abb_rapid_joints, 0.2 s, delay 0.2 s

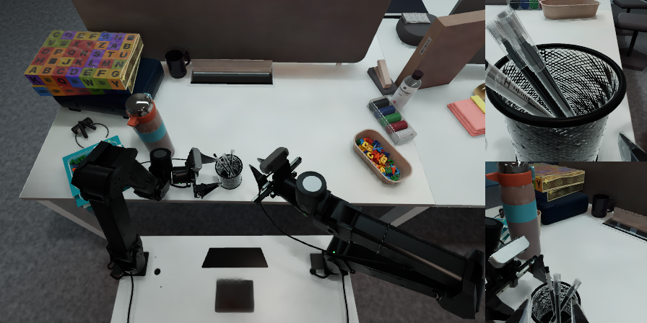R joints 56 44 27 5 11 0, 212 -60 242, 71 69 -18, 70 -72 1, 27. L joints -15 107 26 59 62 21, 282 63 64, 19 -96 -19, -98 -20 2, 87. Camera -138 -27 874, 49 0 -87, 0 -100 -1
T_ROB_R: MoveAbsJ [55.8,43.6,27.5,5.5,11.1,-0.1], vmax, fine, tool0;
T_ROB_R: g_MoveTo 27.1;
T_ROB_L: MoveAbsJ [-15.3,107.5,26.0,59.1,61.8,20.7], vmax, fine, tool0;
T_ROB_L: g_MoveTo 86.7;

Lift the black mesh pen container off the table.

T_ROB_R: g_MoveTo 28.4;
T_ROB_L: MoveAbsJ [-8.7,99.8,24.9,45.3,68.5,28.6], vmax, fine, tool0;
T_ROB_L: g_MoveTo 87.8;
